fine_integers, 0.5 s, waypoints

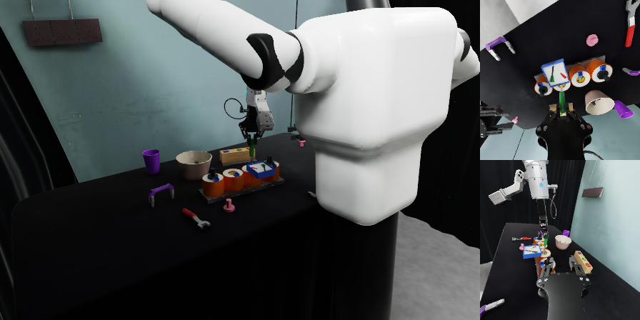R 422 -173 168, 43 90 -12, 89 -39 23, 43. L 427 -8 167, 24 -7 -97, 29 96 1, 15. Camera -438 532 525, 80 -46 -39, -50 -87 -1
42220,-17272,16821,-15479,-12596,-16043,4281,42714,-780,16686,4304,28541,-481,1462

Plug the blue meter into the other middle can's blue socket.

41221,-14358,16756,-15740,-17077,-16115,7239,42663,-707,19383,5845,28282,-741,0
